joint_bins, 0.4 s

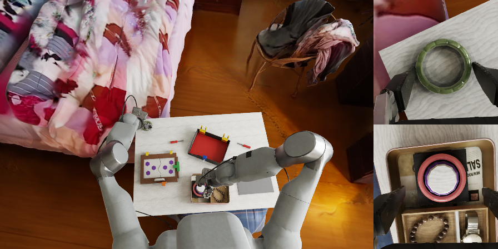R joints 53 65 -119 122 94 -22 4, 311 -44 113, 5 26 -97, 98 -17 0, 90. L joints -28 -71 124 -44 -128 24 15, 716 266 41, 35 -14 -93, -36 -93 0, 67. Camera 49 49 1391, 44 -2 -90, -6 -100 -1

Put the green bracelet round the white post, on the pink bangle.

135 123 122 110 123 125 103 98 116 131 129 117 128 131 126 155
